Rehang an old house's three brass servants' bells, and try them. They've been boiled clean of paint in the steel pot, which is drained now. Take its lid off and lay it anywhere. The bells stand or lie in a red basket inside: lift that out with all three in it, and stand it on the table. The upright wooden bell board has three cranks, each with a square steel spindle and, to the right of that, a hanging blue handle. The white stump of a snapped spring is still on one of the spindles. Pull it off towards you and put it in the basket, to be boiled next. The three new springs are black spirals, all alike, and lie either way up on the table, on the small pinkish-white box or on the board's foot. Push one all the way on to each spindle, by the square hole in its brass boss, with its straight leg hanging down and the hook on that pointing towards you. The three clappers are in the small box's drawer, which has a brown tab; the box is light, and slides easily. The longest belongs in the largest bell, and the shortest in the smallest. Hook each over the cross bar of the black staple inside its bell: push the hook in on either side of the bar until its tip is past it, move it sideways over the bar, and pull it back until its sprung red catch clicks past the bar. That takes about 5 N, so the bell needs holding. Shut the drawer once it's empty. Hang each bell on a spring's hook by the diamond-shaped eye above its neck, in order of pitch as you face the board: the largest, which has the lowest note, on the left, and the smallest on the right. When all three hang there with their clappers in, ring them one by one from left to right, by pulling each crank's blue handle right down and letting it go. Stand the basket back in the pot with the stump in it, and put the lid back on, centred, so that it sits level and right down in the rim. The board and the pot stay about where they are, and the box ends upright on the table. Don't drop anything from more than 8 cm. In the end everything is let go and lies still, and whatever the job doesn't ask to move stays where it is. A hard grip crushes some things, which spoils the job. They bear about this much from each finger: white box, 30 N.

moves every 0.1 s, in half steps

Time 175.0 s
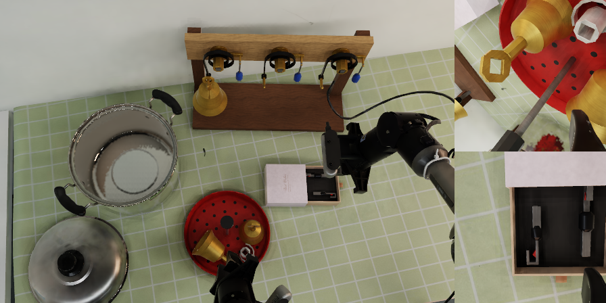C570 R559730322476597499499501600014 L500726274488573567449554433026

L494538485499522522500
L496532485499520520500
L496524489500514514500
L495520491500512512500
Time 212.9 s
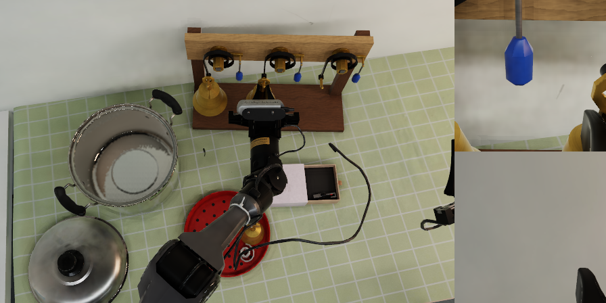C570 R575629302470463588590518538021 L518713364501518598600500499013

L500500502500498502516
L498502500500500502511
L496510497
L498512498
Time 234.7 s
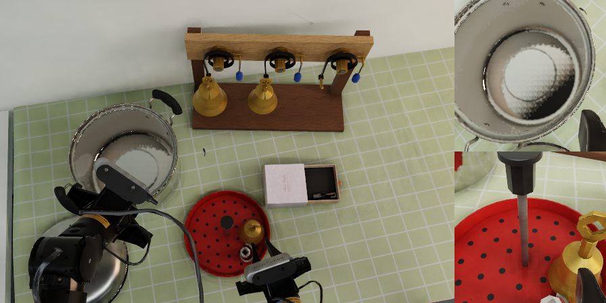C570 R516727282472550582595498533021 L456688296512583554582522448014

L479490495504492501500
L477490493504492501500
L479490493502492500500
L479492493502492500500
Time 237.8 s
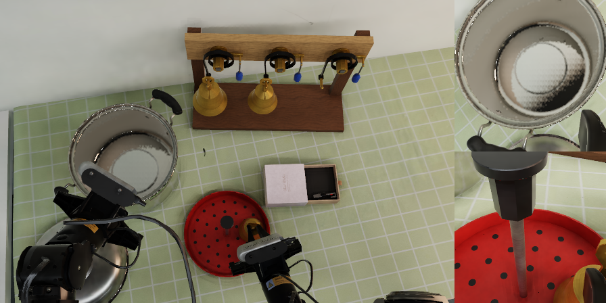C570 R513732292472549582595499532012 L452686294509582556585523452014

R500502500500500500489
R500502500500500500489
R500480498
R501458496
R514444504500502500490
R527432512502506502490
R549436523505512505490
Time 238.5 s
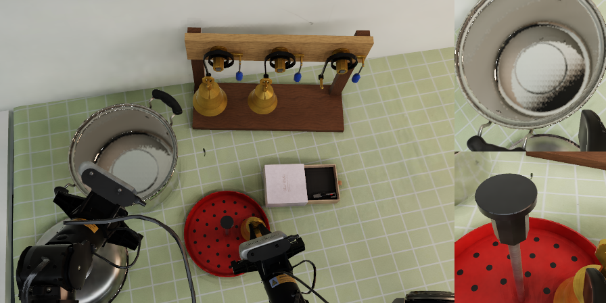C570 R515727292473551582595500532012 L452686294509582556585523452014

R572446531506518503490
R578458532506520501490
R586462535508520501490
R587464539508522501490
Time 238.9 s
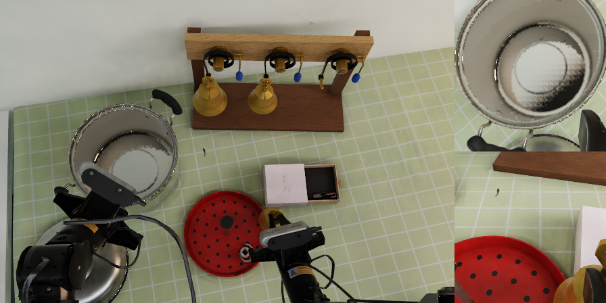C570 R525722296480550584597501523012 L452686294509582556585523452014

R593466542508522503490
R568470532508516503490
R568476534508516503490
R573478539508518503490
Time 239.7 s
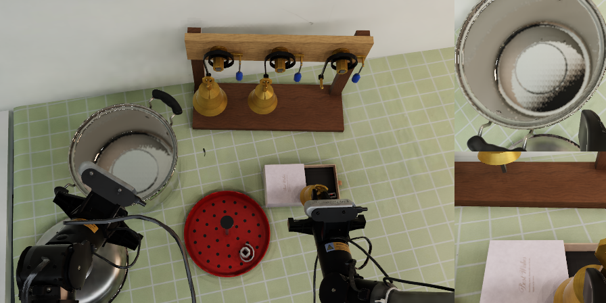C570 R547720308497549587600501503012 L452686295509582556585523452014

R576488546504518503490
R558486533504514501490
R556488533504512501490
R563490538504516501490
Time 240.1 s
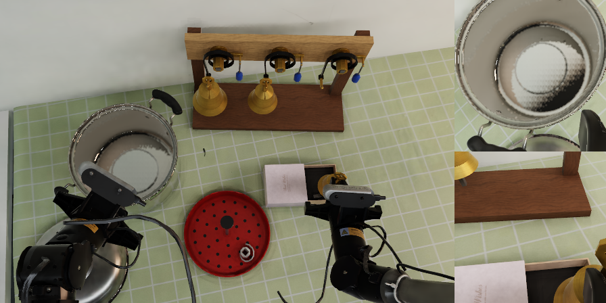C570 R557720314505549587600502493012 L452686295509582556585523452014

R574494545504518501490
R556492533506514501490
R556496534504514501490
R561502539502516498490
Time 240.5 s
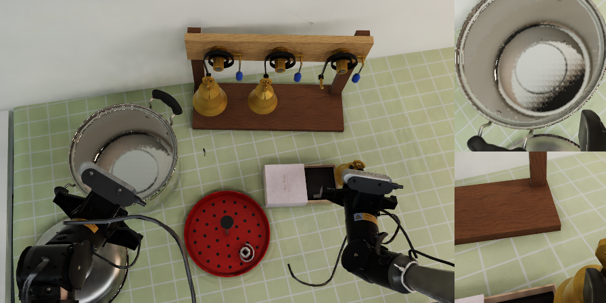C570 R567721320513549586599503484012 L452686295509582556585523452014

R570510545501518496490
R550504534502514498490
R542504530504512499490
R538504532504512499490
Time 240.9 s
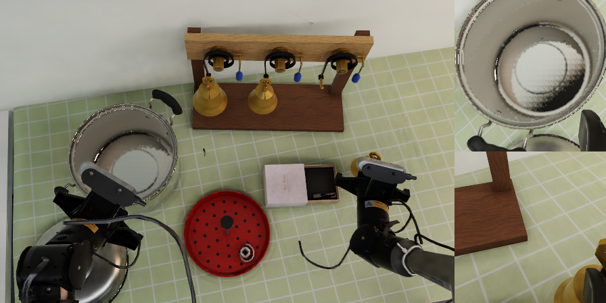C570 R577725325521551583597501474012 L452686295509582556585523452014

R538504532504512499490
R532502529504510499490
R525498524504508499490
R513492518
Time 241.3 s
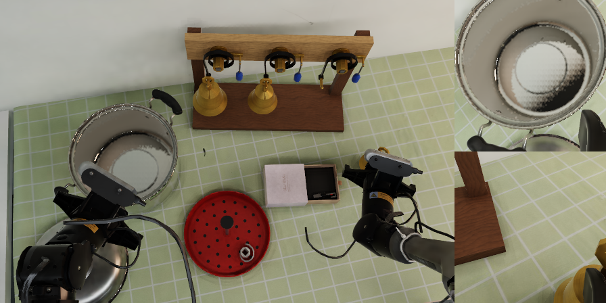C570 R582728329527552581595500469012 L452686295509582556585523452014

R512490516
R512492514504502499490
R514492514504504499490
R514492514504504499490
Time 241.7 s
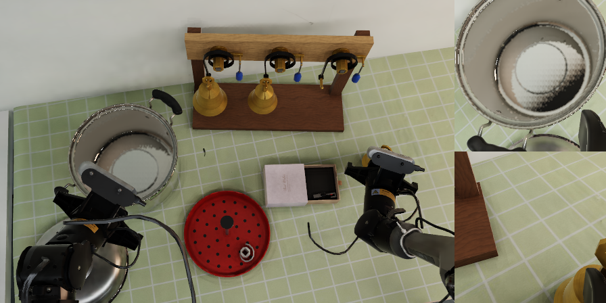C570 R584729330528552580594500467012 L452686295509582556585523452014

R514492516506504501490
R512492516506504501490
R506490513506502499490
R503486508506502499490
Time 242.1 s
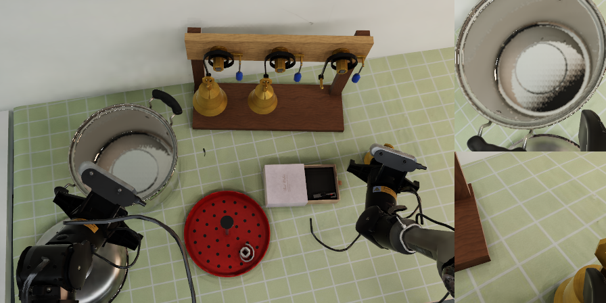C570 R586730331529553580594500465012 L452686295509582556585523452014

R501484506506500499490
R503482507506500499490
R503482507506500499490
R501484506506500499490
R501484506
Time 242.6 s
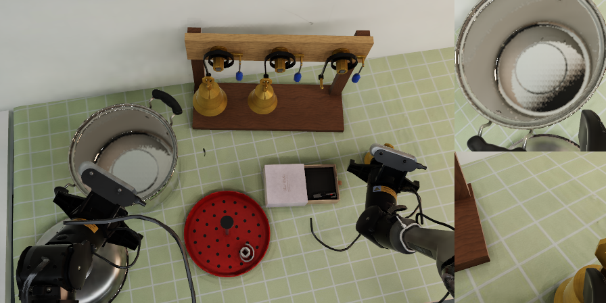C570 R586730332529553580594500466012 L452686295509582556585523452014

R501484506
R501486504
R501488504
R502492502
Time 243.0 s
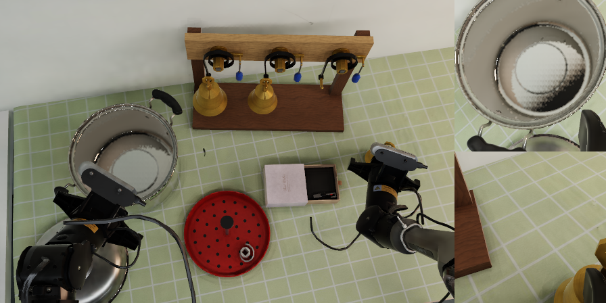C570 R586729332530551581594500465012 L452686295509582556585523452014

hold
hold
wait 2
R500506498500490500490
R500512498500478500490
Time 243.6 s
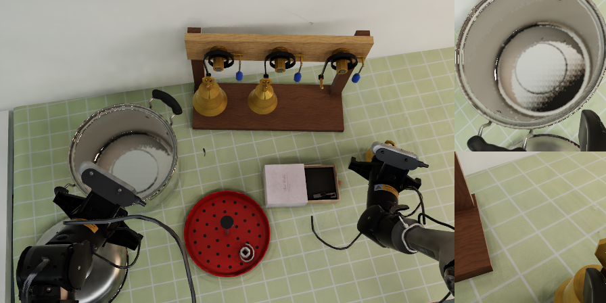C570 R586728333528550582595501468012 L452686295509582556585523452014

R501518496500470500490
R497526492498464500490
R495528491496462501490
R496528489496462501490
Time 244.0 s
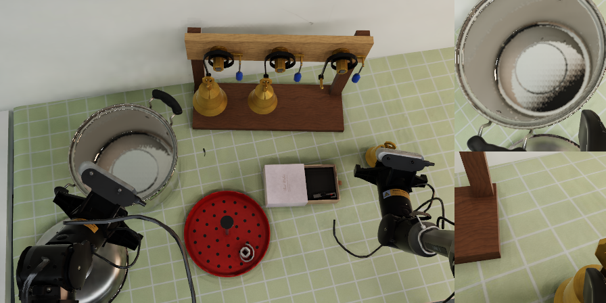C570 R587730333511549587599501487012 L452686295509582556585523452014

R496528489496468501490
R496528489496474501490
R496530489496486499490
R498530490496494499490
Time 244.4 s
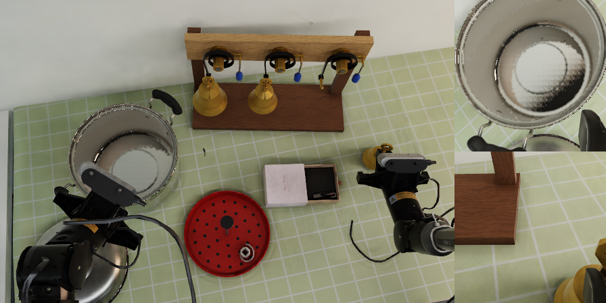C570 R585732333499548588600501501012 L452686295509582556585523452014

R499526490
R504520488
R504518488494500501519
R504518488494502501519
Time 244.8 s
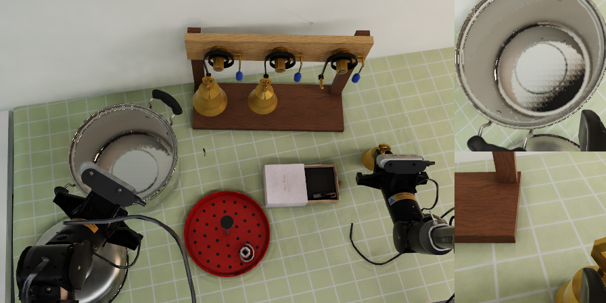C570 R585732333498547588600502501022 L452686295509582556585523452014

R504518488494502501514
R504520486492502499500
R504522486490502499500
R504520488492502499500
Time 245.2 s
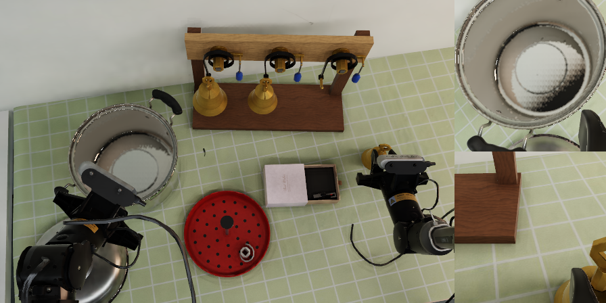C570 R586733333498548588600502501029 L452686295509582556585523452014

R503516492494500499500
R502498474
R500480458
R499468451498506500500
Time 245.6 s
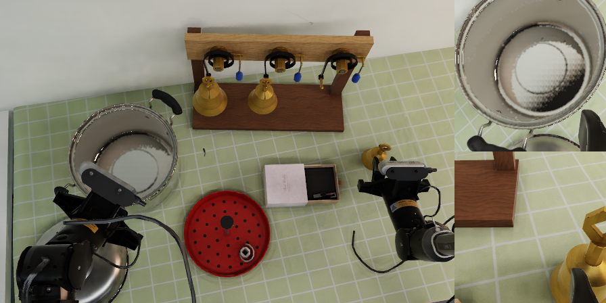C570 R586733328499550586600502501029 L452686295509582556585523452014

R499464453500512500500
R498474471500522500500
R498486488500530500500
R494490497502536500495
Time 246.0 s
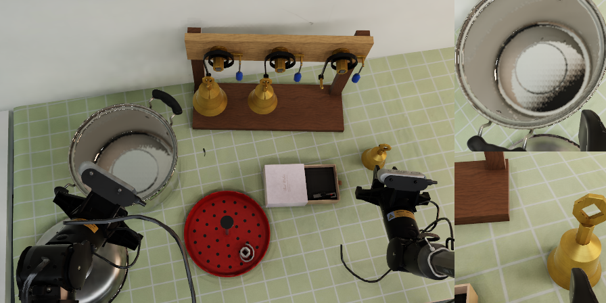C570 R585730323509551585599501489028 L452686295509582556585523452014

R489486504502540500495
R493488505502530498500
R493490505502526498500
R491488505503526496500
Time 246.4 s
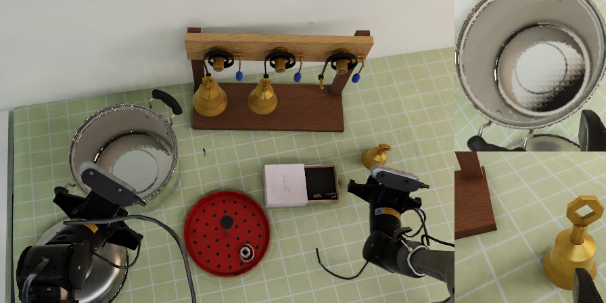C570 R584730322524552582596501471025 L452686295509582556585523452014

R489488506505518497500
R495488505504510499500
R497492506
R495490507
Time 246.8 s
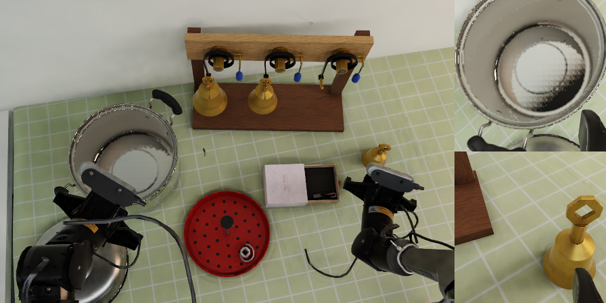C570 R583729322529551581594501465025 L452686295509582556585523452014

R497490508
R497490508
R497492508
R497494506
R499498504
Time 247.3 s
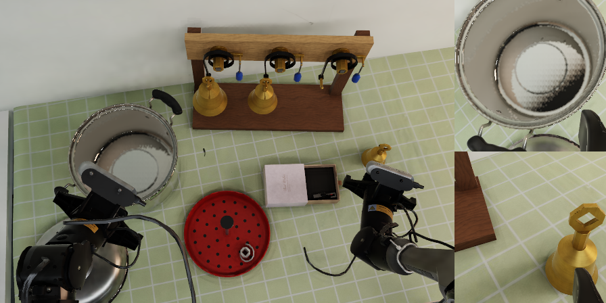C570 R583728323530550581594501465025 L452686295509582556585523452014

R500498502
hold
hold
R505508521498500498500
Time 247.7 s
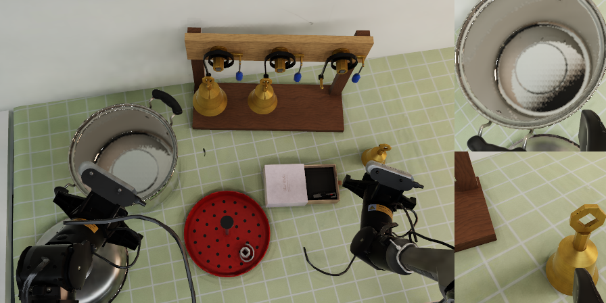C570 R583728323530550581594501465025 L452686295509582556585523452014

R510516540
R513522550
R511526550498498500500
R508526542
